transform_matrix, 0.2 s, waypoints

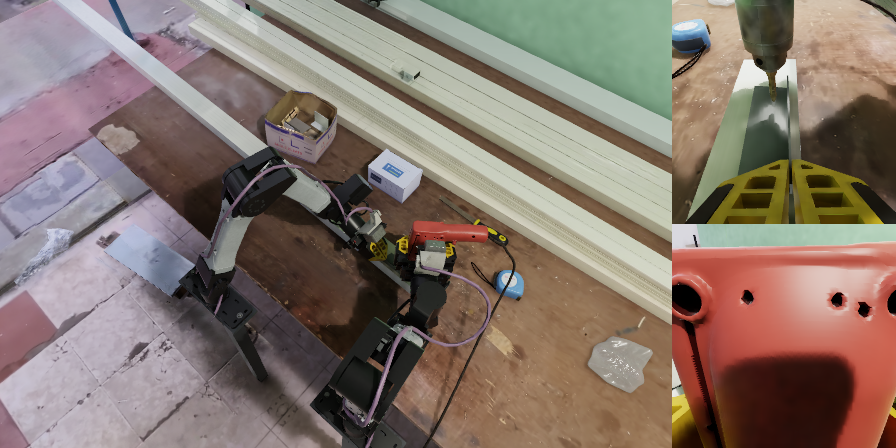R 363 -116 205, 82 57 3, 57 -82 1, 74. L 343 -28 59, -3 -92 -38, -100 3 1, 2. Camera -152 -299 1107, 40 34 -85, 65 -76 0
right matrix: -0.028 0.574 0.818 0.363 -0.005 -0.819 0.574 -0.116 1.000 0.012 0.026 0.205; gripper: 0.074
left matrix: 0.002 -1.000 -0.028 0.343 -0.382 0.025 -0.924 -0.028 0.924 0.013 -0.382 0.059; gripper: 0.002

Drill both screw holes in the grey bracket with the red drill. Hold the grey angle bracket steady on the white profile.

right matrix: -0.141 0.595 0.792 0.367 -0.012 -0.801 0.599 -0.100 0.990 0.075 0.120 0.247; gripper: 0.032
left matrix: 0.005 -1.000 -0.026 0.343 -0.387 0.022 -0.922 -0.028 0.922 0.015 -0.387 0.059; gripper: 0.000
